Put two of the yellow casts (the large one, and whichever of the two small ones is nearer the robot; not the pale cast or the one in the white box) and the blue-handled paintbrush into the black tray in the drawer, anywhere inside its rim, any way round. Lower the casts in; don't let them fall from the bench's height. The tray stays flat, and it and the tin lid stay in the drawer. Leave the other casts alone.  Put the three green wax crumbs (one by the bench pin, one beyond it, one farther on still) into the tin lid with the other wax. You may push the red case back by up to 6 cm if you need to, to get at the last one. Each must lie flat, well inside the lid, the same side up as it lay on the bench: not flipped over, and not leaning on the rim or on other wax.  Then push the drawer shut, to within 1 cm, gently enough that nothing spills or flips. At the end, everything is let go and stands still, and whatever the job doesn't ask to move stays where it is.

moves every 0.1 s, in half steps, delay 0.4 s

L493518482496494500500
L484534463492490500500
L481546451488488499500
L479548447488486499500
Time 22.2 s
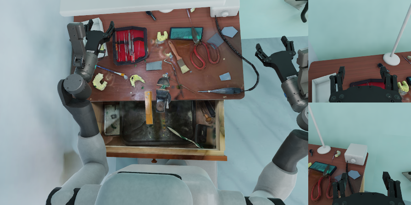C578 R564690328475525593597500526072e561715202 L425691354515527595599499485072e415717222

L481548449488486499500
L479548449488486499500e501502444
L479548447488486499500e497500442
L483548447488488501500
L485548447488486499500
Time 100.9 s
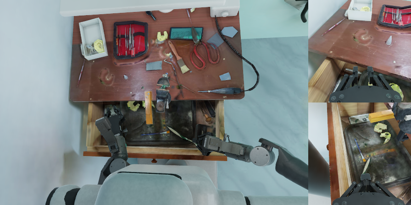C578 R504743249418554522524498597000e610652211 L421735282470539587595500532020e396692160

R517504441496522504500
R519508441496524504500
R525506439500530504500
R515508447496518504500
R510522462496520502500
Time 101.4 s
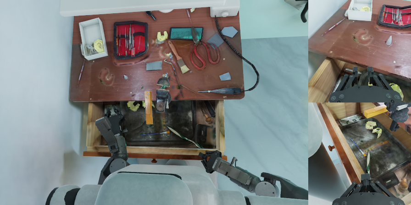C578 R510742236424550541546498589000e610647206 L421735282470539587595500532020e396692160

R516530471500532502500
R512544471496532502500
R507548484494526500500
R504538494496522500500e485556487
R502530498498518500500e487540481
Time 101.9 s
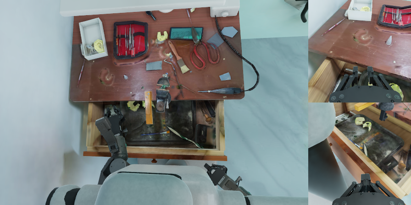C578 R515745226435547559566498575000e610655208 L421735282470539587595500532020e396692160

R504526500498514500500
R502520502500510500500
R502518502500508500500
R500516502498508500500
R500514502498508500500
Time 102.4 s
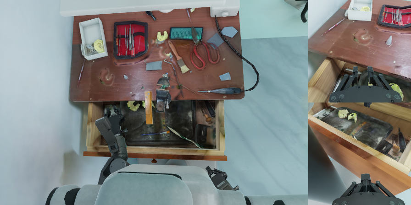C578 R518755224450549571582500558000e606672207 L421735282470539587595500532020e396692160

R500514502500508500500e493512480
R502514502500508500500e493510476
R500508500
hold
hold
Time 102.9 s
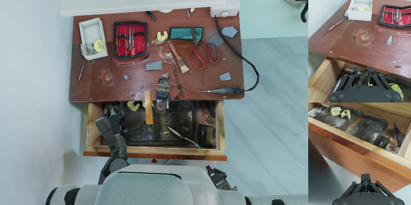C578 R518759224455550574585500552000e604677207 L421735282470539587595500532020e396692160

hold
R499500510
R501500520
R499498528
R498498530
R498498538
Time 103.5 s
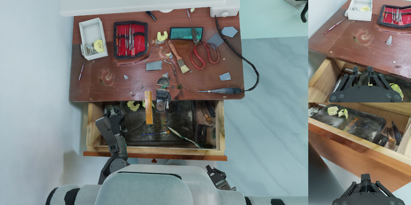C578 R518760224457550575587500550000e603678204 L421735282470539587595500532020e396692160

R500496546e506484496
R500494568e508482500
R502492582
R501492588
R501490590
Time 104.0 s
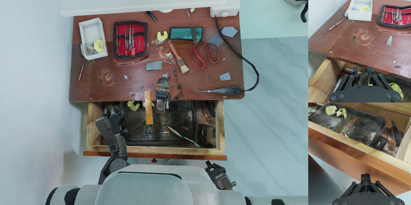C578 R518761230456551574586501551000e604676206 L421735282470539587595500532020e396692160

R502490568
R502490568
R500494572
R500490566
R500488572506502500500
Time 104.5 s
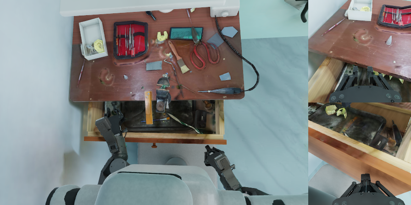C578 R518761246457551574587501550000e605673208 L421735282470539587595500532020e396692160

R498492574
R501488564
R500486570506500500500
R500492574
R502490566e498506502
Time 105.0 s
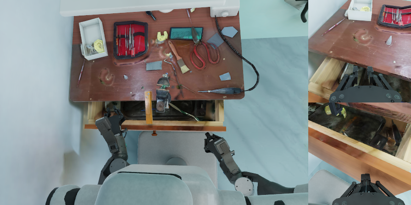C578 R518762259457552574587501550000e606672210 L421735282470539587595500532020e396692160

R502488566506502500500e496508500
R501494556
R501494552
R501492548
R502492542
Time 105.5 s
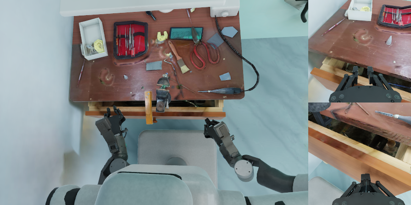C578 R518761274456551574586501551000e606672213 L421735282470539587595500532020e396692160

R502492536
R502492532
R503492526
R503492524
R503492526
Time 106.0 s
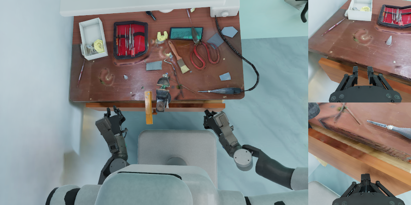C578 R518761282456551574586501550000e605674214 L421735282470539587595500532020e396692160

R502492528
R502492528
R503492520
R501492516
R501492512
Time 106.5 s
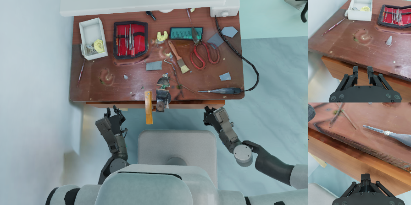C578 R518761286456551574586501550000e604675215 L421735282470539587595500532020e396692160

R501492512
R501492512
R501492512
R501492512
R501492512
R502492496
R501492480
R506486454502500500540
R507486438500500500540
R507488450498500500530
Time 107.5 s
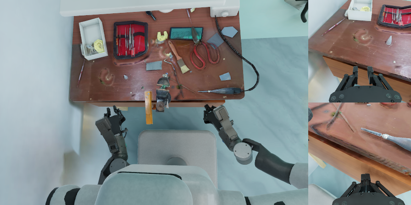C578 R518761288457551574586501550000e604675215 L421735282470539587595500532020e396692160

R504486462498500502511
R508482468
R508486470
R505488476
R503488480
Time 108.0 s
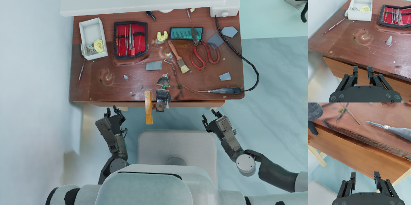C578 R521757277457550576587500549039e606670212 L421735282470539587595500532020e396692160

R503490484
R503492486
R503492486
R503492486
R501492488
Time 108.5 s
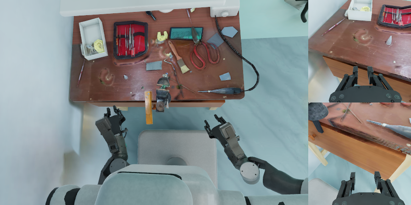C578 R523754272457550575587500549039e608665210 L421735282470539587595500532020e396692160

R498496492
R498498496
hold
hold
hold
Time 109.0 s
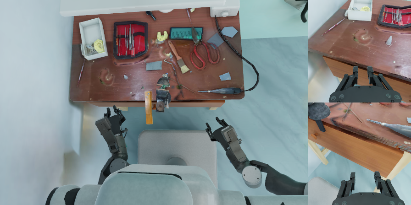C578 R524753270457550575587500549039e608663210 L421735282470539587595500532020e396692160

hold
hold
hold
hold
hold
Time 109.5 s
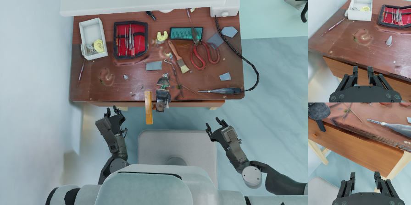C578 R524753269457550575587500549039e608663210 L421735282470539587595500532020e396692160

hold
hold
hold
hold
hold
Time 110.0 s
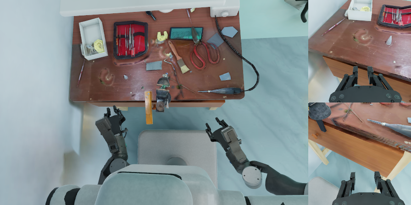C578 R524752269457550575587500549039e609663210 L421735282470539587595500532020e396692160

done
